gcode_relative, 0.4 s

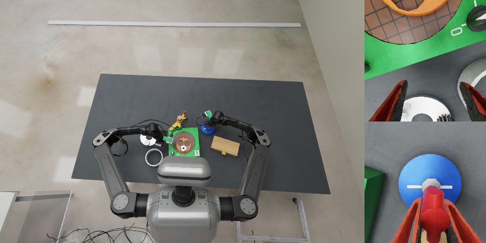R 505 -178 76, 18 6 -98, 41 -91 2, 22. L 372 148 92, -4 -18 -98, -96 27 -2, 60. Camera 78 5 1225, 37 1 -93, 3 -100 0

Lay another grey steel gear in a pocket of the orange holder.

T1 G91 G1 X0.0 Y0.0 Z0.0 A0.0 B0.0 C0.0 S0.5
T2 G91 G1 X-4.9 Y101.8 Z-14.2 A0.8 B-0.1 C1.8 S61.0
